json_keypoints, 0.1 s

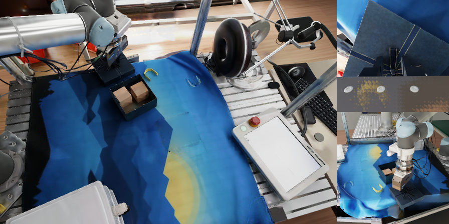R 450 385 45, 0 0 -100, -67 -74 0, 28. Camera 478 -272 815, 17 43 -89, 97 -24 7
{"arm": {"points": [450.4, 384.5, 165.5, 466.5, 402.4, 45.5, 434.2, 367.1, 45.5]}}

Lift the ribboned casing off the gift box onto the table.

{"arm": {"points": [457.7, 393.1, 165.5, 473.9, 411.0, 45.6, 441.6, 375.7, 45.5]}}
